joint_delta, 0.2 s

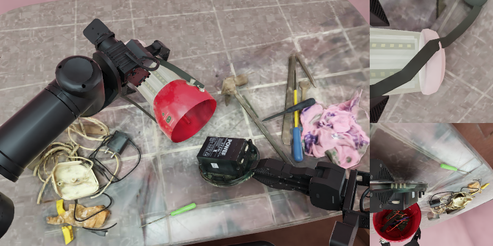R joints -63 -92 111 -135 24 -6 -2, 299 -122 88, 44 75 -49, 50 25 83, 12. L joints -66 34 -75 -78 146 8 64, 605 102 36, 30 -17 -94, 53 -79 31, 107. Camera 155 59 761, 38 -5 -92, -12 -99 0

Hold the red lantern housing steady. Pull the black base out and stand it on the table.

R584568586570643596257488 L491528515445516492533501
